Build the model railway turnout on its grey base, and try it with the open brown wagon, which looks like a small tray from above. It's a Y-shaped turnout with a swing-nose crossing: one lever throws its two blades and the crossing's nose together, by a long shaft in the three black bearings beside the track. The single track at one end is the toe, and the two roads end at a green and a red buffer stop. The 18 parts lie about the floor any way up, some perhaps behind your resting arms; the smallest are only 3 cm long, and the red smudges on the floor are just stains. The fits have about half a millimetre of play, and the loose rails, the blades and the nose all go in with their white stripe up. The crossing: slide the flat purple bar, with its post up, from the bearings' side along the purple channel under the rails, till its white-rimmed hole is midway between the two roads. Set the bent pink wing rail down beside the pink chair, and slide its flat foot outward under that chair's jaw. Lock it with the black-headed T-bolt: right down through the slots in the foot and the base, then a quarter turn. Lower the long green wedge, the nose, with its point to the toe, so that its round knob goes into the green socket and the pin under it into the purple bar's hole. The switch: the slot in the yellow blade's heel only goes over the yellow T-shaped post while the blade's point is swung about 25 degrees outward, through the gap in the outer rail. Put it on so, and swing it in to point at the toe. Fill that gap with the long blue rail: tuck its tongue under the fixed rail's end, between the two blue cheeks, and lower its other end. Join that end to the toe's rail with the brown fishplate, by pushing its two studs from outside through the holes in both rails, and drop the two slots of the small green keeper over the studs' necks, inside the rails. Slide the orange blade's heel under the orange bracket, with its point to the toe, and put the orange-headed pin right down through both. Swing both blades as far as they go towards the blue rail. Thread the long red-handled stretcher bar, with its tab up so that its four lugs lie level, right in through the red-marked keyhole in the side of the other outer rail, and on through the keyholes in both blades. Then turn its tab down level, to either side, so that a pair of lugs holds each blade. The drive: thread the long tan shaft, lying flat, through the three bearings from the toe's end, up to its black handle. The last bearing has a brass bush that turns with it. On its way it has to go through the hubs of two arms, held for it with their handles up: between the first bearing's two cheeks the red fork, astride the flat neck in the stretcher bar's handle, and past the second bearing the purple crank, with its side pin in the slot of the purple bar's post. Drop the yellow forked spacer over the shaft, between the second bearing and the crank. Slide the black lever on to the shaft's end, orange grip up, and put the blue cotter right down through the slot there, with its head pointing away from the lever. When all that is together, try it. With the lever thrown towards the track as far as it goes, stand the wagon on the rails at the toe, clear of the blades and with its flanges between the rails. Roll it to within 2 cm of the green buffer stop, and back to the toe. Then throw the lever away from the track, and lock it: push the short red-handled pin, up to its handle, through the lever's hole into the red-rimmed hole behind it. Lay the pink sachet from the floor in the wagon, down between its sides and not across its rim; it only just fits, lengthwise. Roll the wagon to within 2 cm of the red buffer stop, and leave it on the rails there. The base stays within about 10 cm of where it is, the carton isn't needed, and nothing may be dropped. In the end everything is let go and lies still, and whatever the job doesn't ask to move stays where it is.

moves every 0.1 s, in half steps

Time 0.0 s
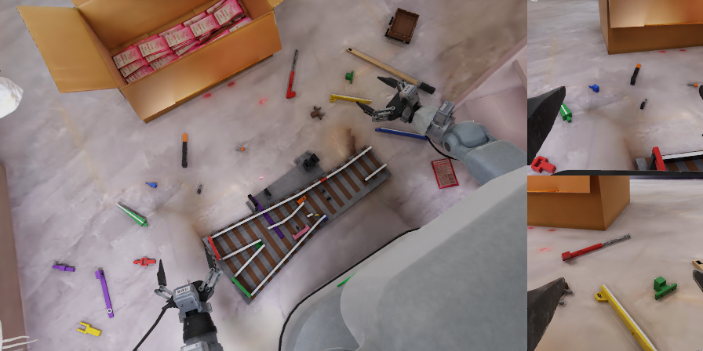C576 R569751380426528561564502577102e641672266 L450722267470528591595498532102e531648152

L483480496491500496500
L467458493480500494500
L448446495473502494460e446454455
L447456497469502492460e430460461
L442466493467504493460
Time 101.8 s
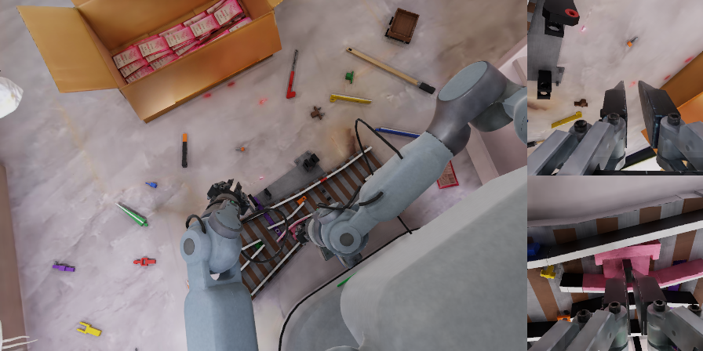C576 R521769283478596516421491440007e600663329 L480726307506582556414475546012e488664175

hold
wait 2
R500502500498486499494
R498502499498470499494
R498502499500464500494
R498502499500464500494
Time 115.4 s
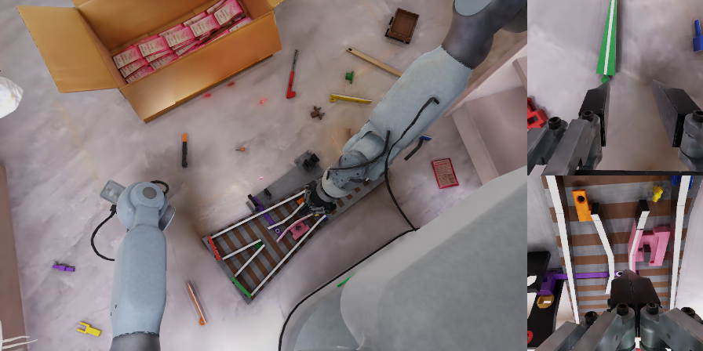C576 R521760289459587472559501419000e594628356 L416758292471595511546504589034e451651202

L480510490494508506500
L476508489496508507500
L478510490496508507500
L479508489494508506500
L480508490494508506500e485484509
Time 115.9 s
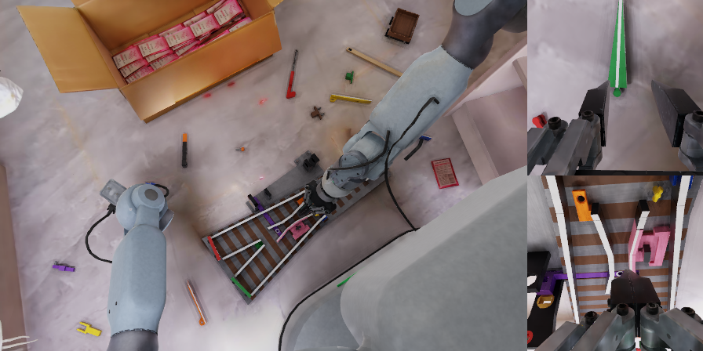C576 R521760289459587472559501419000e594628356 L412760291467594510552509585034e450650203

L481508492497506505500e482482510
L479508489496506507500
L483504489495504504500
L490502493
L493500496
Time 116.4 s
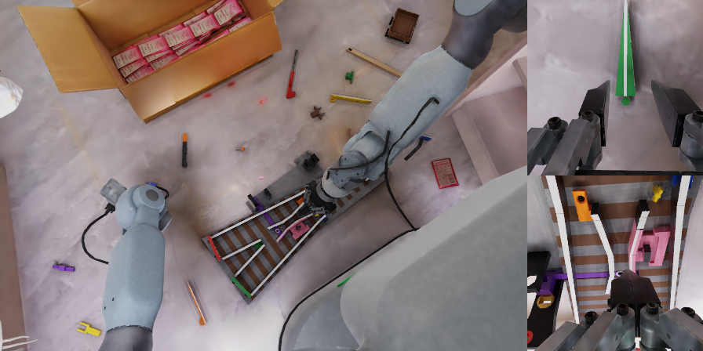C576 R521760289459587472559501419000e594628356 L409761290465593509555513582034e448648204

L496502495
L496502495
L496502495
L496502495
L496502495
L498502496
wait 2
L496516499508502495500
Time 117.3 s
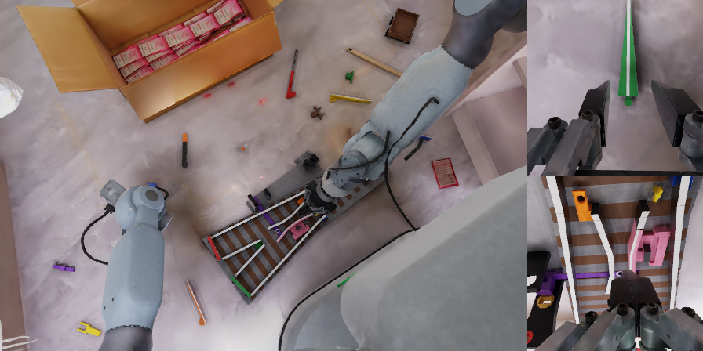C576 R521760289459587472559501419000e594628356 L409762290466594510556511582034e448648204

L491530499513502492500
L487524484508500495500
L489520488507500497500
L493522496509502494500
L491524492506502494500
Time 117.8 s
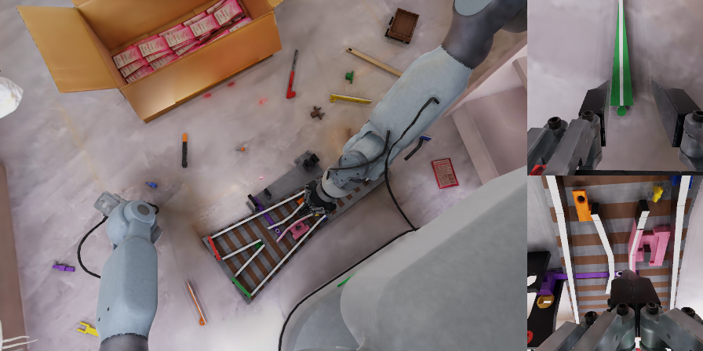C576 R521760289459587472559501419000e594628356 L408767291472594520558500582034e448647202

L490516489504500498500
L494514494e494494506
L495514497e493496510
L494510498
L494510501
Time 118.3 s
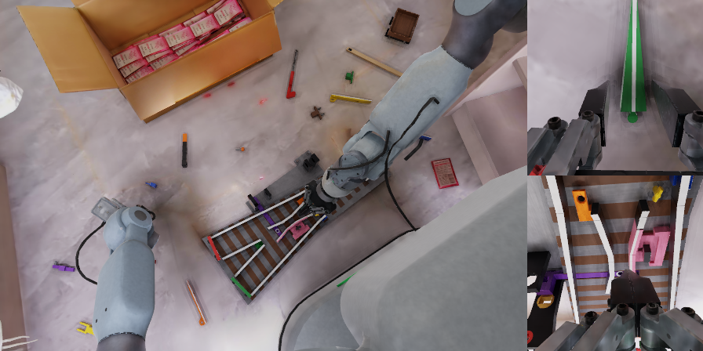C576 R521760289459587472559501419000e594628356 L407771289473594521557498582034e447647203

L498514503
L498512503
L499506502
hold
hold
hold
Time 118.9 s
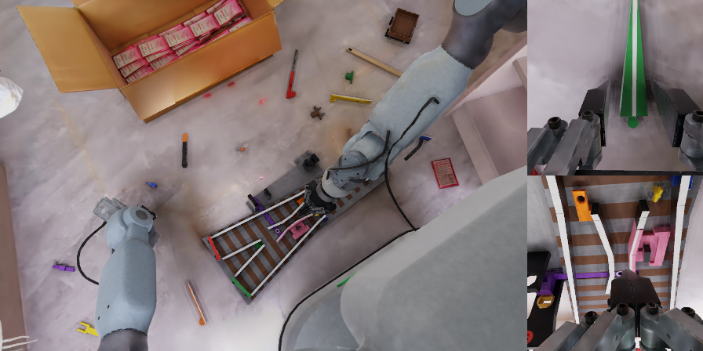C576 R521760289459587472559501419000e594628356 L406773290473594521557499582034e448648204

L499500502500500500466
L500500500500500500466
L500500500500500500477
L500500500500500500484
L500500500500500500484
L500500500500500500484
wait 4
L511454512500506500490
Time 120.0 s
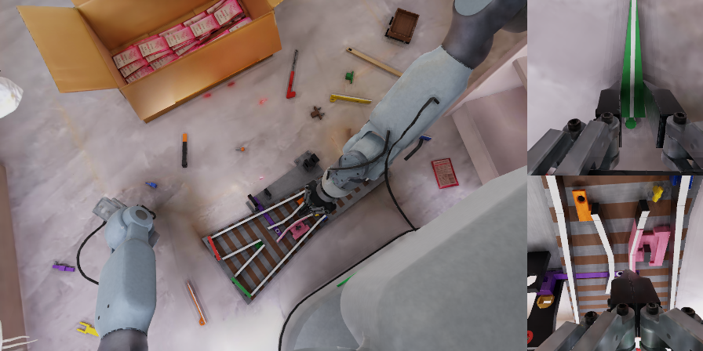C576 R521760289459587472559501419000e594628356 L407772289473594520558499582018e447647204

L522410524499512502490
L538390551503522502490
L555396569506528502490
L568408571506532502490
L574416570505536503490
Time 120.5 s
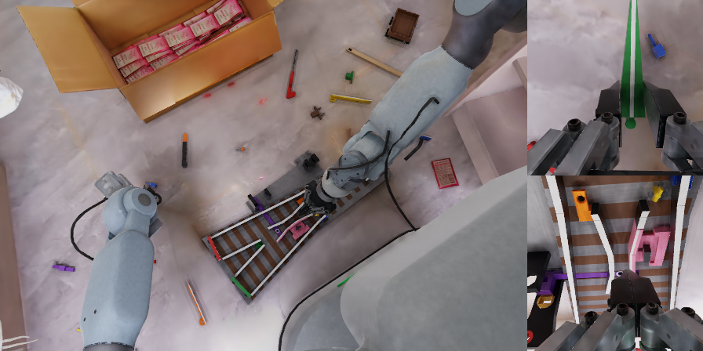C576 R521760289459587472559501419000e594628356 L417749301476593527573500568018e443639200

L585426564505540503490
L589432561505540503490
L582446546503536502490e480472516
L573458538503530502490e478470519
L561466528501528503490
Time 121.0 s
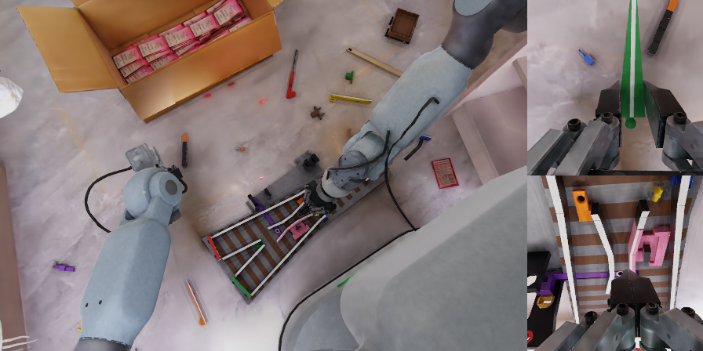C576 R521760289459587472559501419000e594628356 L436736313483592535590501543018e439633203

L567470525501530503490
L570470524501530503490
L568474520502526501490e484474521
L570476517502528501490e481468521
L571478508501532503490
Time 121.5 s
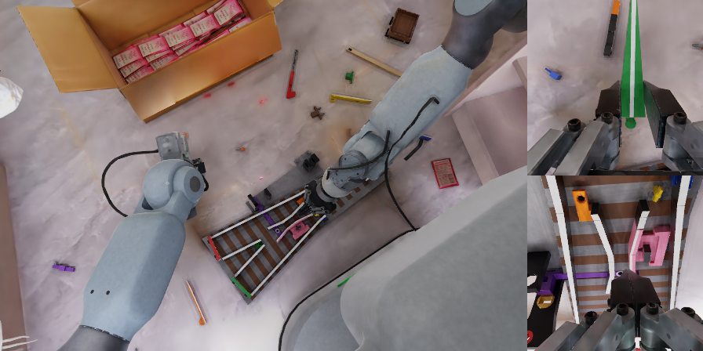C576 R521760289459587472559501419000e594628356 L451730318490591539598503519018e436629207

L562484504500526500490
L565488499500526500490
L570488498499532502490e486474522
L564490496500526500490e484468525
L559492490499528502490
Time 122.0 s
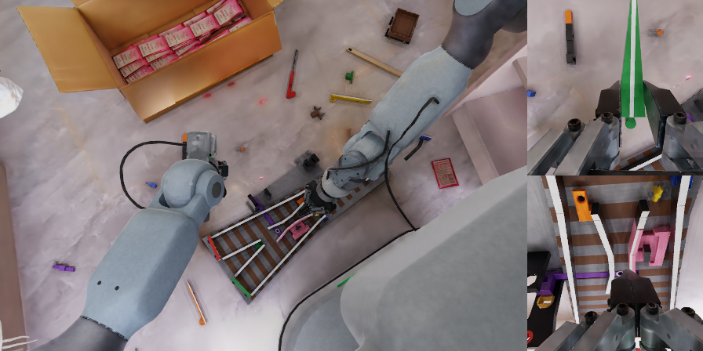C576 R521760289459587472559501419000e594628356 L466728317498592540600504495018e434625211

L568498480498532503490
L559498483497524501490
L560502477498526499490e490476520
L561504473499532502490e488470523
L553506470497526501490
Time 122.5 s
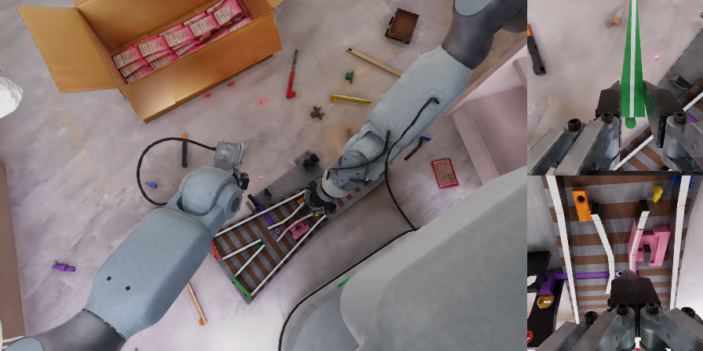C576 R521760289459587472559501419000e594628356 L479729312506592538596506471018e432620214

L550510468496524499490
L555514459494530501490
L552514460496526499490e493478526
L546518458496524499490e491472528
L540524450494528501490
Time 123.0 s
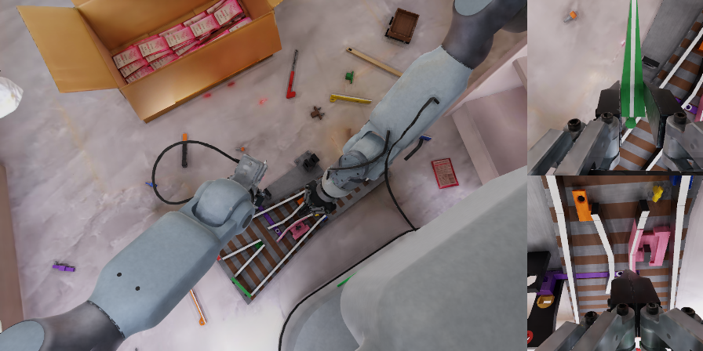C576 R521760289459587472559501419000e594628356 L490734303513594532586505450018e431617219

L542526446493526500490
L538530446493524500490
L533534445494524501490e496486531
L532540440493524500490e498486537
L516526460494516501490
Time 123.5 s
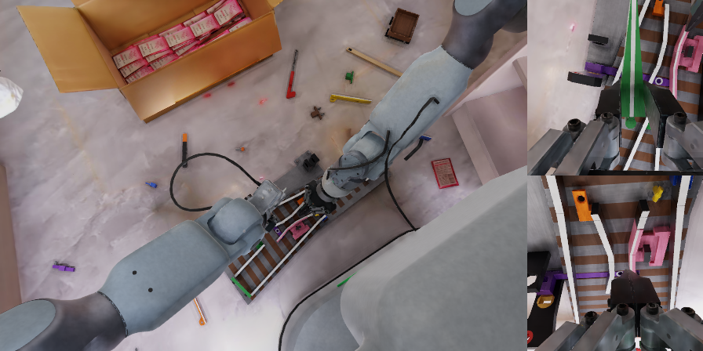C576 R521760289459587472559501419000e594628356 L498742290518595524574503433018e430615225

L510534463494512501490
L509546461497516501490
L512554448493516500490e505504539
L508540458493510500490e504498541
L501536479496508502490
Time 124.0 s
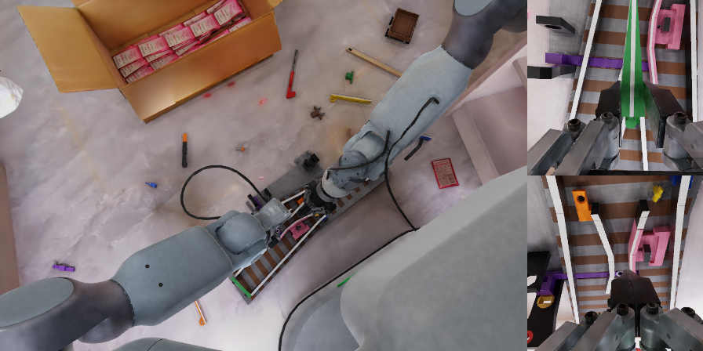C576 R521760289459587472559501419000e594628356 L501752281520596518566500425018e431616231

L497538486
L500536486499504502490
L500530486
L501524491e505504525
L500520493498502499490e506500528
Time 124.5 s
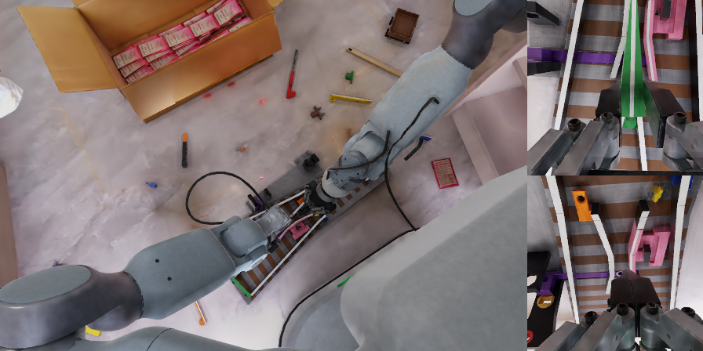C576 R521760289459587472559501419000e594628356 L501759279521596517564500423018e433619235

L497516493
L496516495
L502516494
L503516492499502502490
L502510494e504500519
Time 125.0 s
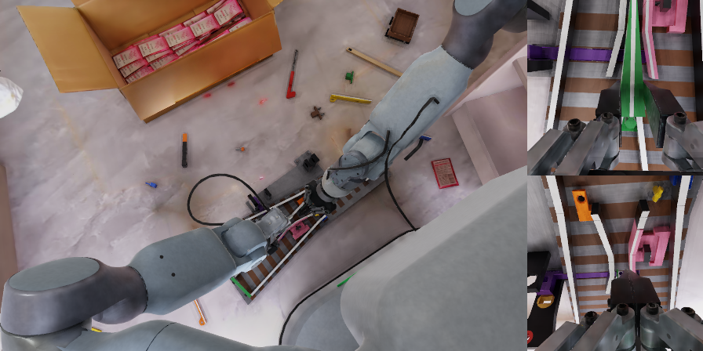C576 R521760289459587472559501419000e594628356 L501762278520597516563500422018e434621238

L499504497e502496516
hold
hold
hold
hold
L501506498
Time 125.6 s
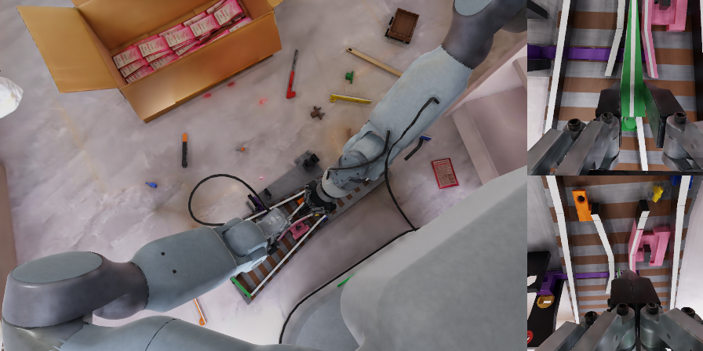C576 R521760289459587472559501419000e594628356 L501763278520597516563500422018e434620240

L501514498
L499518497
L499518497
L501510498
L501504498
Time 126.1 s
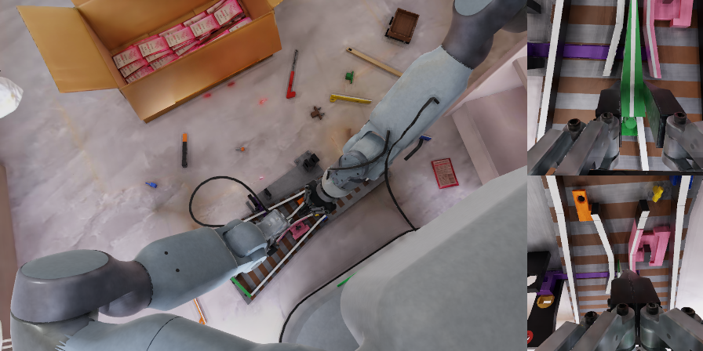C576 R521760289459587472559501419000e594628356 L501766277520597516563500422018e435622240

hold
Le502496508
Le502496508
L500502500
L498502499
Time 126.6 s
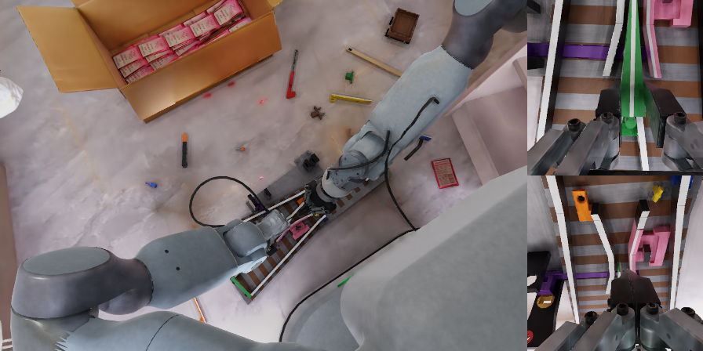C576 R521760289459587472559501419000e594628356 L501766277520597516563500422018e435622241

L497502498
L497504498
L497502498
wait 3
L502502497
L501502496
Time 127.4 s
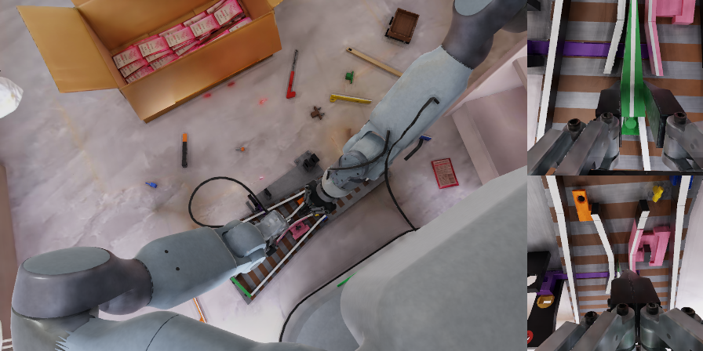C576 R521760289459587472559501419000e594628356 L500767277520597516563500422018e435622241

L499502497
L497502501
L499502502e502496511
Le501496513
hold
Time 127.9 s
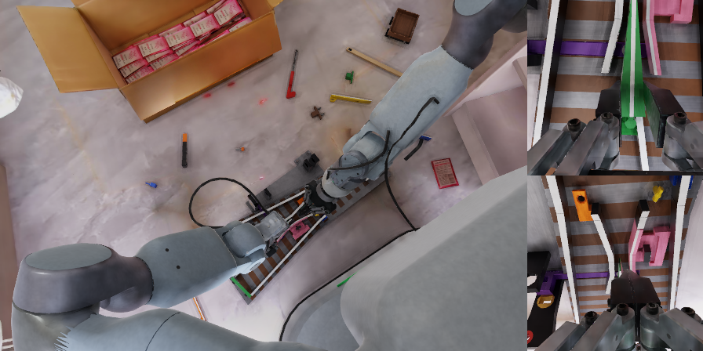C576 R521760289459587472559501419000e594628356 L500767277520597516563500422018e435622242

L500502500
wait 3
L500502500
L500502500
L499502502
L502504501
L502506501
hold
hold
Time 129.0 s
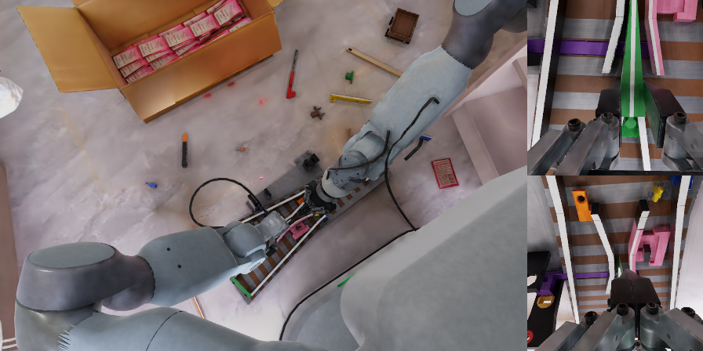C576 R521760289459587472559501419000e594628356 L500768277520597516563500422018e436622243

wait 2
L500502500
L500504500501500498490
L500506500
L500508500
L500508500
L500508500
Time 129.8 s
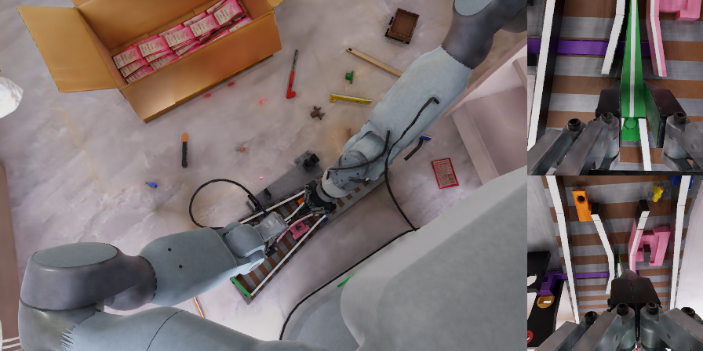C576 R521760289459587472559501419000e594628356 L500770277521596516563500422018e436623243

L500504500
hold
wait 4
L500500500500500500514
L500500500500500500512
L500500500500500500510
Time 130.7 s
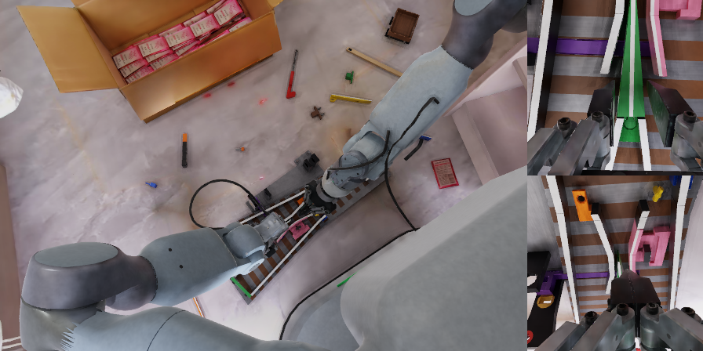C576 R521760289459587472559501419000e594628356 L500770277521596516563500422027e436623243

hold
hold
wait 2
L498480499
L495460497
L497448493
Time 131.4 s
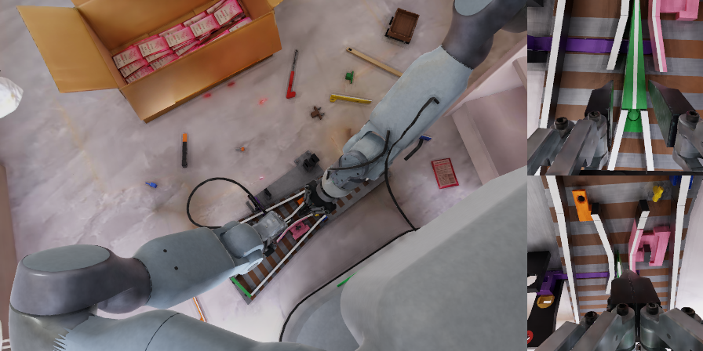C576 R521760289459587472559501419000e594628356 L499766277520597517563500422029e435621242

L500448493
L503468495
L503486495
L503496492
L502498494
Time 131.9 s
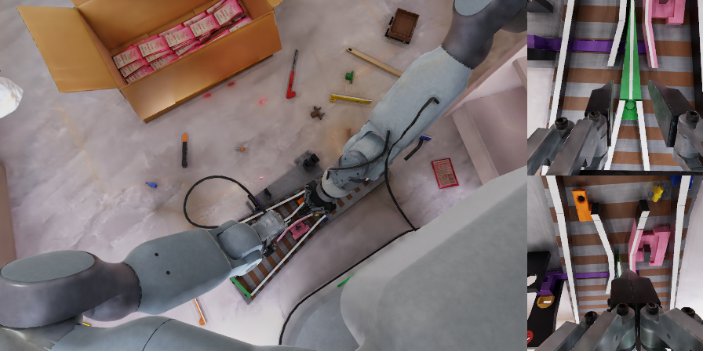C576 R521760289459587472559501419000e595627356 L499760276521596517563500422029e433616240

L502498497
L502498497
L502498497
L502498497
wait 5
R517496525500506493500
R534492551502510487500
R537488567504510486500
R538494563504510486522
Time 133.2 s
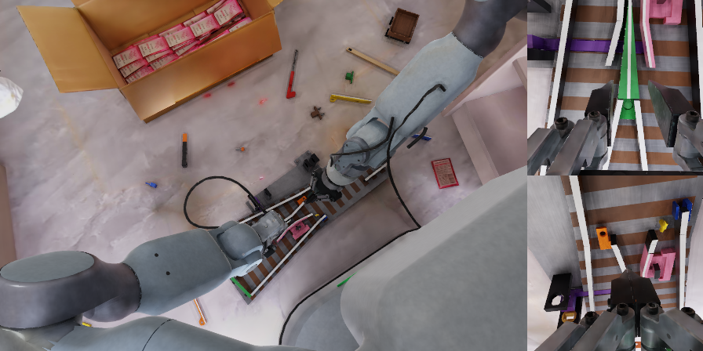C576 R527759299465590475553497415001e598623358 L499760276521596516563500422029e433616240

R541502562504512486522
R541506562504512486518
R528506542502508489505
R527506546504508491500
R535506556503512488500
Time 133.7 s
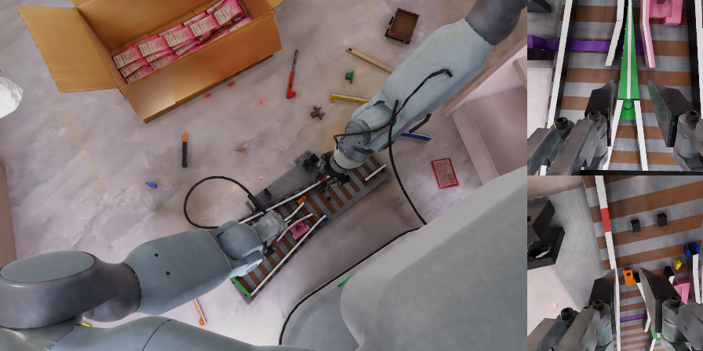C576 R536760311473594480545494411021e602619360 L499760276521596516563500422029e433616240

R542506571504514486500
R525504550504508491500
R526504548504508491500
R533504555502512489500e525492502
R541504572505516489500e529488502
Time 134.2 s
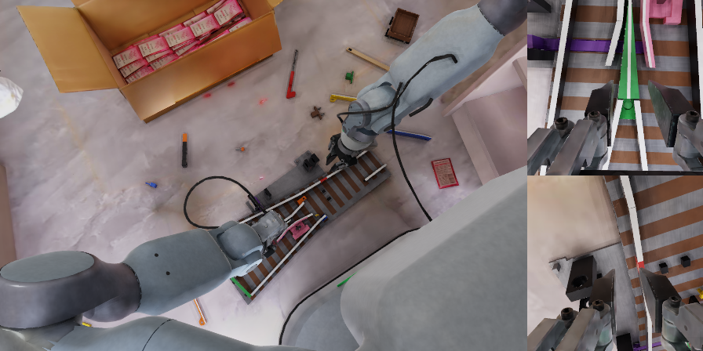C576 R544761324481597485535493407021e607615360 L499760276521596516563500422029e433616240

R525502550504512493500
R523500546503510492500
R533502555502514489500
R540502574505516489500
R528500549504510493500
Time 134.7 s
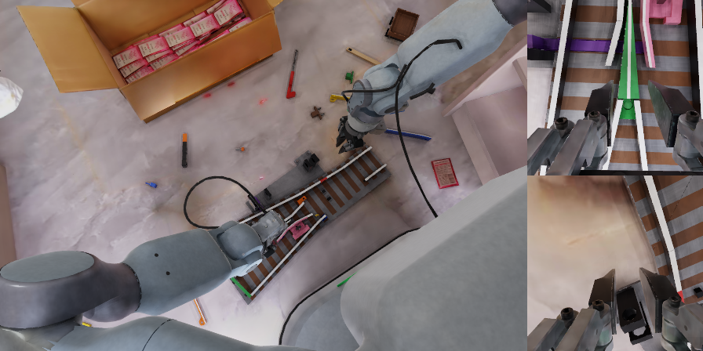C576 R551761337487598489524493403021e611613361 L499760276521596516563500422029e433616240

R526498548504512493500
R532498557504516491500
R537498574504518491500
R522498550503510495500
R524496551505512496500e498482503
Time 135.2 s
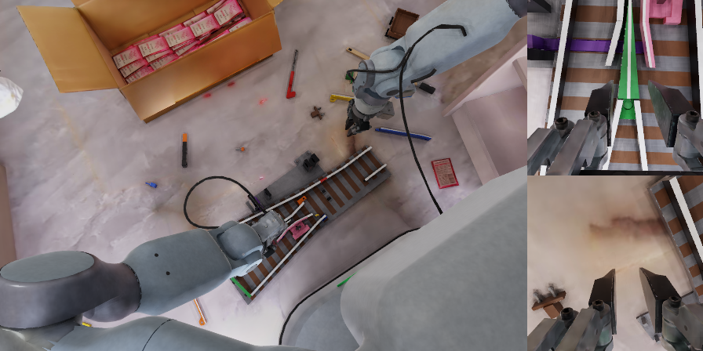C576 R558760349492599493513494401021e614610361 L499760276521596516563500422029e433616240

R531496556504516493500e498480503
R537496574507518490500
R524496551503512495500
R524496551503512495500
R528496559503516495500
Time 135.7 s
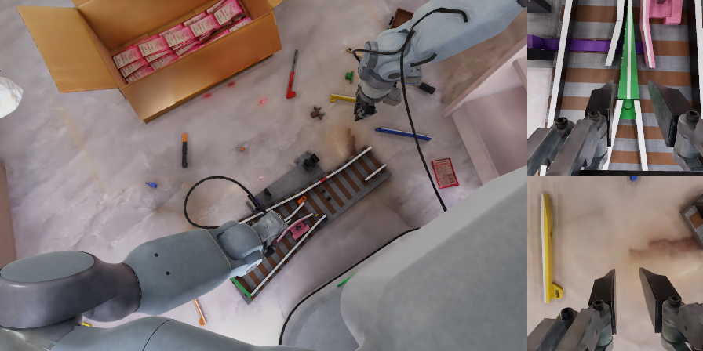C576 R565760362496600496500496400021e614607362 L499760276521596516563500422029e433616240

R532496568506520494500
R524496551505514496500e493486503
R516502541504510498500e483488504
R517506540504508498500
R518508535504510498500
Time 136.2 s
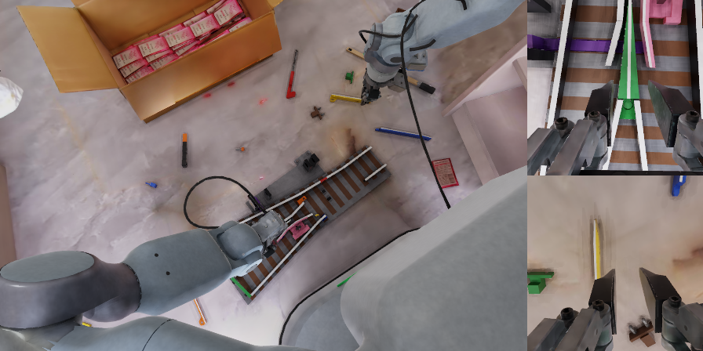C576 R570760374499600500488500401021e614606362 L499760276521596516563500422029e433616240

R514508526501508498500
R510508521501506498500
R509506520
R505504515503504499500e483494504
R505504515503506499500e482494502
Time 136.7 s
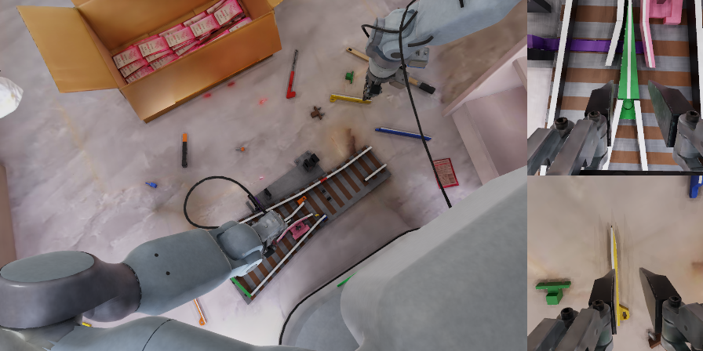C576 R572761378500600501483501401021e613606362 L499760276521596516563500422029e433616240

R508502517
R508502517501504498500
R503502509
R502502504
hold
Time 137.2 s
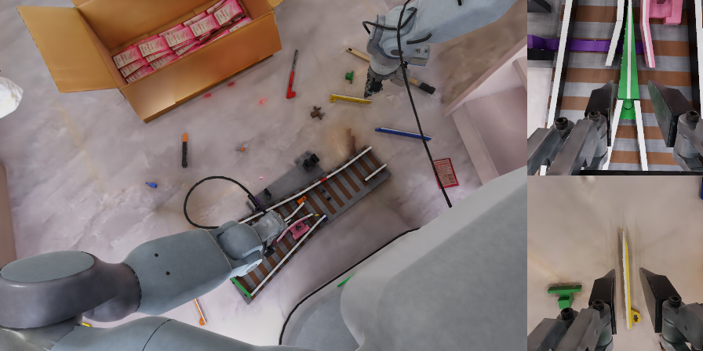C576 R573762380500600501481501402021e611607362 L499760276521596516563500422029e433616240

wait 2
R498518499
R498534499498498499500
R501526498
R502522504
R501524503
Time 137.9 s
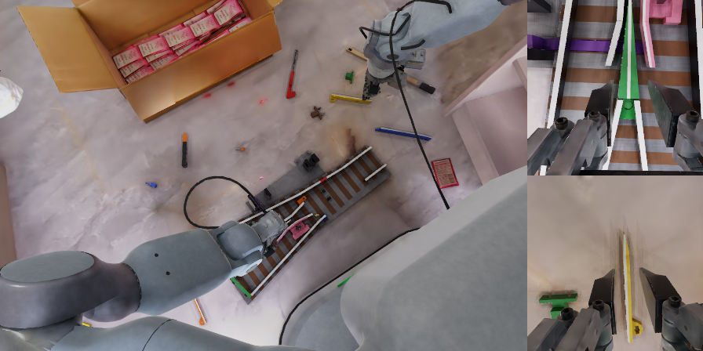C576 R573767380501600501482501402021e609611361 L499760276521596516563500422029e433616240

R501526498
R500518500
R499514502
R497514501
R500512500
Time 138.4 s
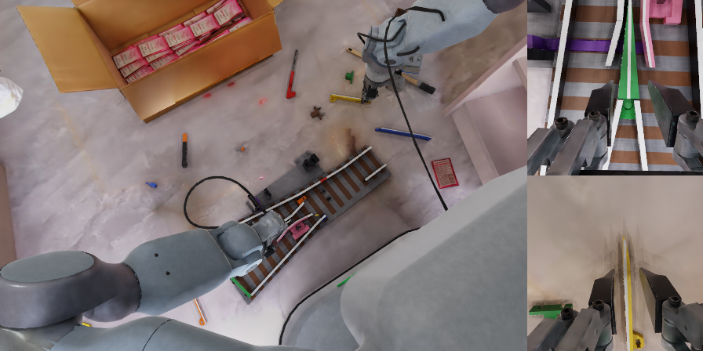C576 R574772380501600501482501402021e607615361 L499760276521596516563500422029e433616240

R500512500
R499512502
R497512501
R497506501
hold
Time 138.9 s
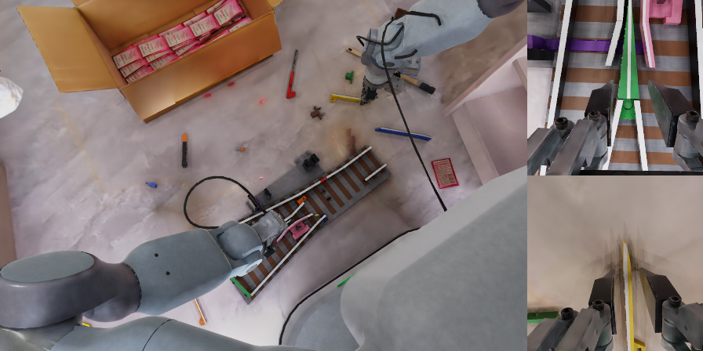C576 R574774380501600501482501402021e606617360 L499760276521596516563500422029e433616240

hold
hold
R499500502499500502478
R499500502499500502478
R502500501500500500487
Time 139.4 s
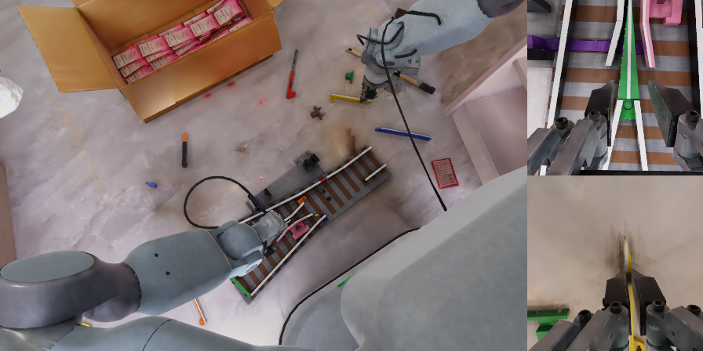C576 R573774380500600500482500402006e606617360 L499760276521596516563500422029e433616240

R503500499500500500495
R503500499500500500495
R503500499500500500495e492496502
Re492496502
hold
hold
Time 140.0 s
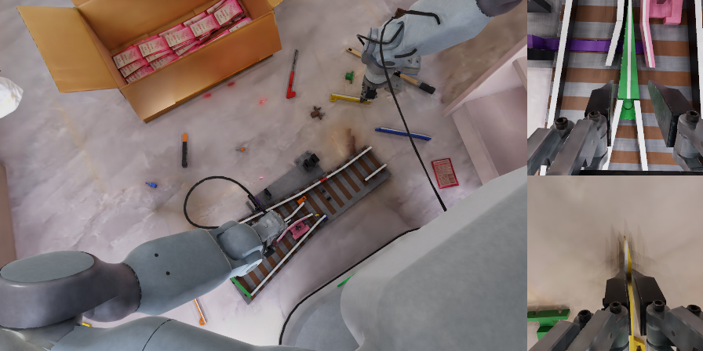C576 R573774380500600500482500402006e605615360 L499760276521596516563500422029e433616240

hold
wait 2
R496460476500494500495
R490420453500490500495
R482426436499490502495
R480454428499492502495
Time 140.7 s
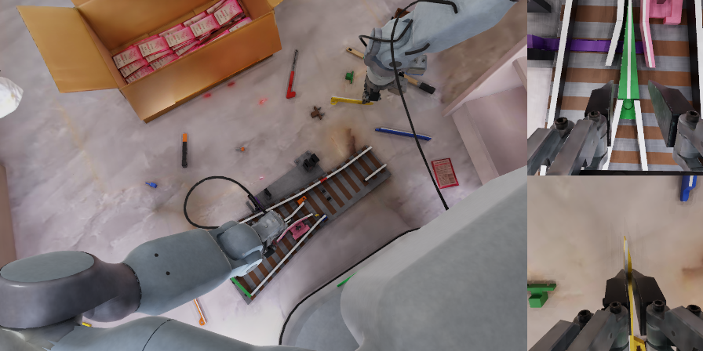C576 R571763372500600501487501401006e609606362 L499760276521596516563500422029e433616240

R488468423498492499495
R493478448
R489484447497496501495
R489484440
R485482424497496501495e486488503
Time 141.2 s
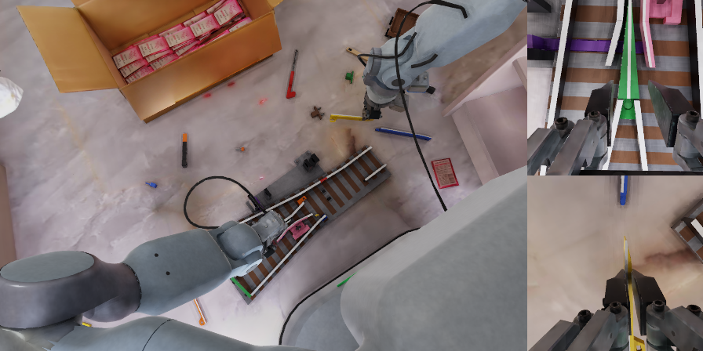C576 R569758357501600501491501400006e611603363 L499760276521596516563500422029e433616240

R487488446e479486503
R489492447500494500495
R489492440503494499495
R484492418497494501495
R487494439
